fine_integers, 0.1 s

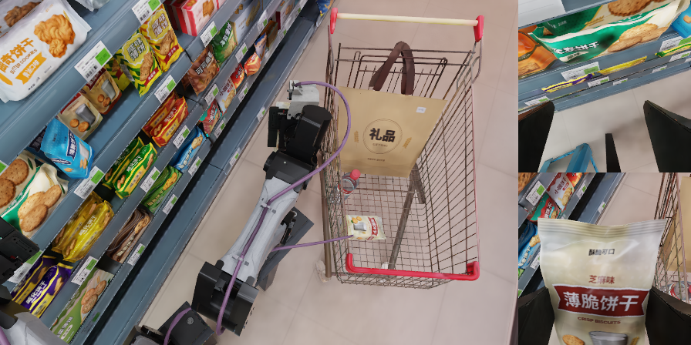R 133 -383 51, 64 -63 -45, -71 -70 -4, 74. L 271 225 181, 81 -1 -59, -1 -100 1, 87. Camera -125 2 744, 30 -31 -90, -72 -70 1
13264,-38347,5127,21955,-9503,13843,7415,27099,22502,18103,27869,-4,14249,8700

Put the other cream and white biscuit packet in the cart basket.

10265,-40318,4936,21826,-9816,13097,6874,27107,22498,18124,27862,-8,14260,8700
